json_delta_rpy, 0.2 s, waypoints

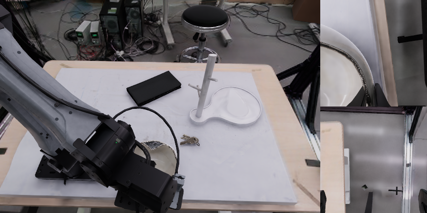R 273 -446 318, 47 0 -88, -2 -100 -1, 98. L -67 198 46, 11 -23 -97, -97 19 -16, 8. Camera -223 165 563, 63 1 -77, 3 -100 1

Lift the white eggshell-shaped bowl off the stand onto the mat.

{"right": {"position": {"x": 0.0, "y": 0.0, "z": 0.1}}, "left": {"position": {"x": -0.3, "y": 0.1, "z": 2.2}, "rotation": {"roll": -0.8, "pitch": -0.3, "yaw": 0.2}, "grip": 0.38}}
